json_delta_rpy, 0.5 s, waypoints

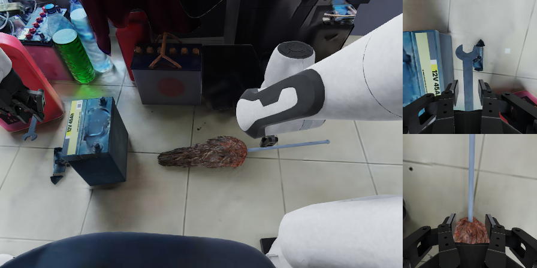R 332 -352 130, 0 0 -100, -100 0 0, 45. L 351 262 268, 0 0 -100, -2 100 0, 29. Camera -74 -137 812, 53 -4 -85, -7 -100 0

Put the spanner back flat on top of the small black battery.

{"right": {"position": {"x": 0.0, "y": 0.0, "z": -0.1}}, "left": {"position": {"x": 4.4, "y": -64.8, "z": -18.4}, "rotation": {"roll": 0.0, "pitch": 0.0, "yaw": 1.0}, "grip": 0.00}}
